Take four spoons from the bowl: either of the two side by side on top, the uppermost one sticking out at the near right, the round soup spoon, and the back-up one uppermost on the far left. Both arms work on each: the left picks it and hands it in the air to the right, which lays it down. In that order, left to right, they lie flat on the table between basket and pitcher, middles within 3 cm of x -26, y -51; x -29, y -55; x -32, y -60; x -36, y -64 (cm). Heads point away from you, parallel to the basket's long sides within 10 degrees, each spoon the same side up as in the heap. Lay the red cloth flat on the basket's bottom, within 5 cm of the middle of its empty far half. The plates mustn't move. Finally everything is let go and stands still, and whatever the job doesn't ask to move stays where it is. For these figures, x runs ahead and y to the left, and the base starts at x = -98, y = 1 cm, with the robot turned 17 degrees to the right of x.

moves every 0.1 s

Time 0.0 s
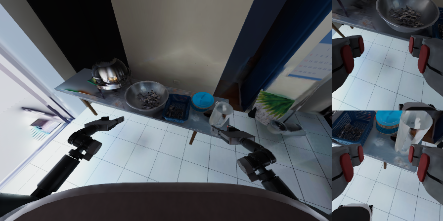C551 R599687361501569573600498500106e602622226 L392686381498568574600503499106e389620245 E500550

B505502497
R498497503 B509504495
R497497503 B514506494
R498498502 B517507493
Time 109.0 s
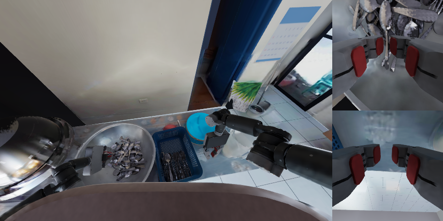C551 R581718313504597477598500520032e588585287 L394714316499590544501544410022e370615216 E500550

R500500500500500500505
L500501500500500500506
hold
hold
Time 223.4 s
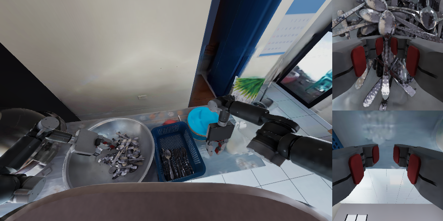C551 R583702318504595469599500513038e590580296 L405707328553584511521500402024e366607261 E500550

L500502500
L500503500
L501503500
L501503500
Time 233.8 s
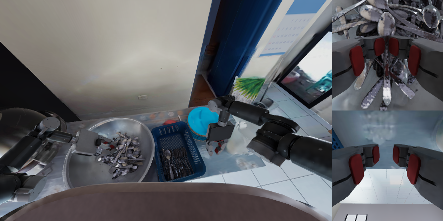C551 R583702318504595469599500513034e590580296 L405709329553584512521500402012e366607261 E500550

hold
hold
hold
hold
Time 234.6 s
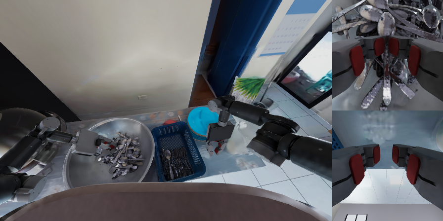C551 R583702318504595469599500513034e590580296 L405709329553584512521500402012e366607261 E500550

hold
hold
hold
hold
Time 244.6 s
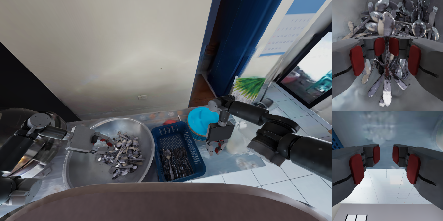C551 R583702318504595469599500513033e590580296 L405697328553584512521500402012e364606259 E500550

hold
hold
hold
hold
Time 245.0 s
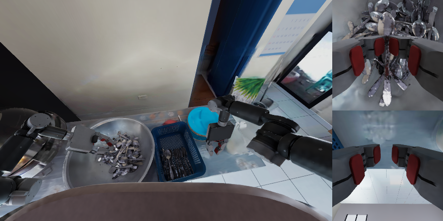C551 R583702318504595469599500513035e590580296 L405697328553584512521500402012e364606259 E500550

hold
hold
hold
hold
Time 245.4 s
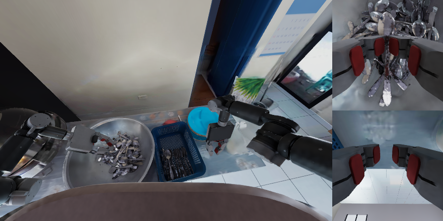C551 R583702318504595469599500513036e590580296 L405697328553584512521500402012e364606259 E500550

hold
hold
hold
hold
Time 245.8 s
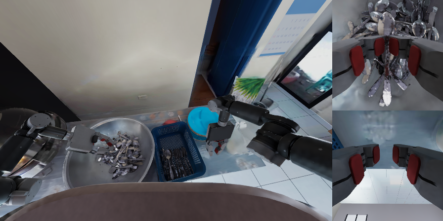C551 R583702318504595469599500513037e590580296 L405697328553584512521500402012e364606259 E500550

hold
hold
hold
hold
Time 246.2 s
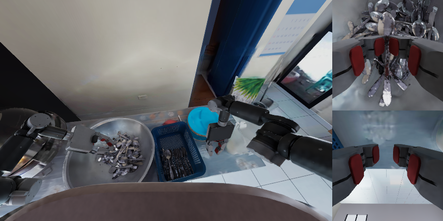C551 R583702318504595469599500513038e590580296 L405697328553584512521500402012e364606259 E500550

hold
hold
hold
hold
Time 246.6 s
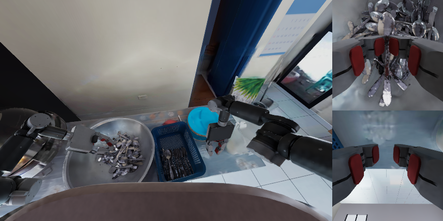C551 R583702318504595469599500513038e590580296 L405697328553584512521500402012e364606259 E500550

hold
hold
hold
hold
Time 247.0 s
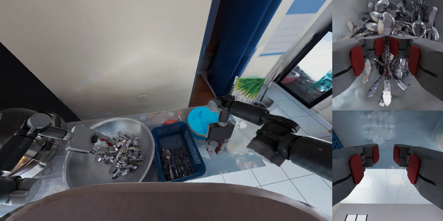C551 R583702318504595469599500513038e590580296 L405697328553584512521500402012e364606259 E500550

hold
hold
hold
hold
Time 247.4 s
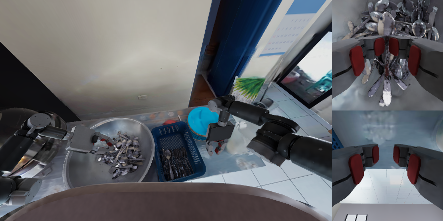C551 R583702318504595469599500513037e590580296 L405697328553584512521500402012e364606259 E500550

hold
hold
hold
hold
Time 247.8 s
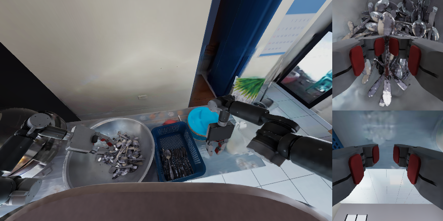C551 R583702318504595469599500513036e590580296 L405697328553584512521500402012e364606259 E500550

hold
hold
hold
hold
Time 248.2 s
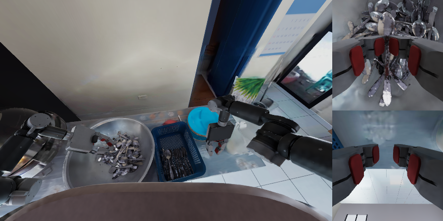C551 R583702318504595469599500513035e590580296 L405697328553584512521500402012e364606259 E500550

hold
hold
hold
hold
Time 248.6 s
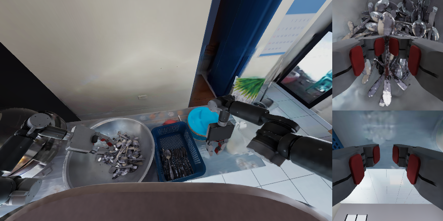C551 R583702318504595469599500513033e590580296 L405697328553584512521500402012e364606259 E500550

hold
hold
hold
hold
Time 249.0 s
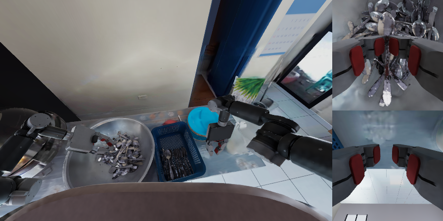C551 R583702318504595469599500513034e590580296 L405697328553584512521500402012e364606259 E500550

hold
hold
hold
hold
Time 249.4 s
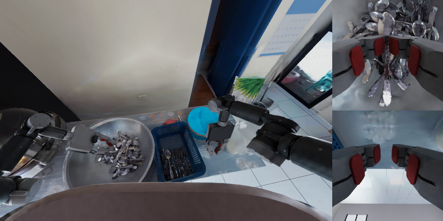C551 R583702318504595469599500513031e590580296 L405697328553584512521500402012e364606259 E500550

hold
hold
hold
hold
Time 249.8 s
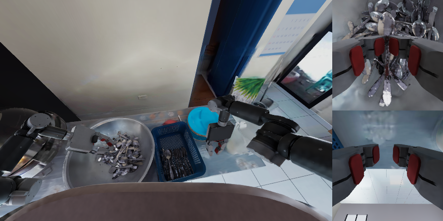C551 R583702318504595469599500513037e590580296 L405697328553584512521500402012e364606259 E500550

hold
hold
hold
hold
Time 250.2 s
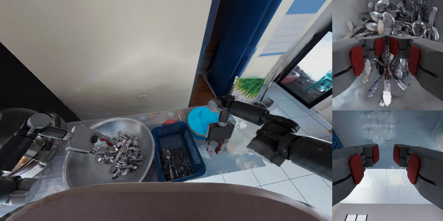C551 R583702318504595469599500513038e590580296 L405697328553584512521500402012e364606259 E500550

hold
hold
hold
hold
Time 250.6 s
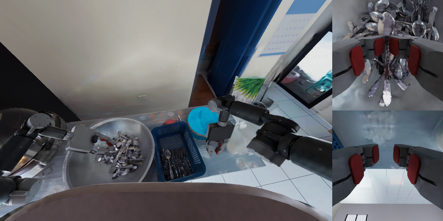C551 R583702318504595469599500513037e590580296 L405697328553584512521500402012e364606259 E500550

hold
hold
hold
hold
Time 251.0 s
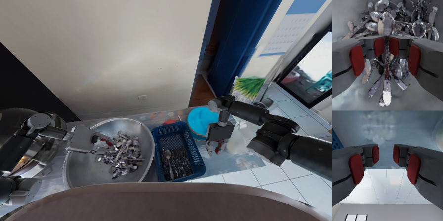C551 R583702318504595469599500513038e590580296 L405697328553584512521500402012e364606259 E500550

hold
hold
hold
hold
